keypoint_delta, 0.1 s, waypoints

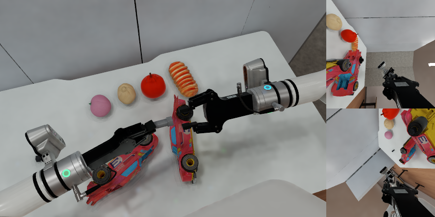R 47 466 215, -97 6 -23, 20 70 -68, 32. L -26 467 193, 85 1 53, 1 -100 -1, 13. Camera 748, 0 89 45, 100 0 0

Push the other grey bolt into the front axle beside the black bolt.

R501499500498497503500504498 L502501500501511500502484499
